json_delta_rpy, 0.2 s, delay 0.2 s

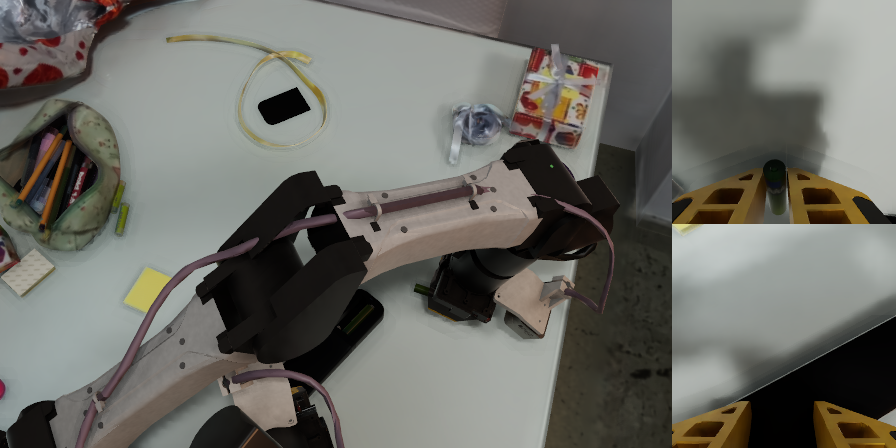R 136 19 26, 60 43 -68, 61 -79 4, 31. L 322 -131 15, 2 27 -96, -100 7 0, 9. Camera -76 -125 841, 47 15 -87, 30 -96 0

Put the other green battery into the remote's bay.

{"right": {"grip": 0.32}, "left": {"position": {"x": -3.1, "y": 12.2, "z": 19.2}, "rotation": {"roll": -4.4, "pitch": -1.1, "yaw": 11.4}, "grip": 0.00}}
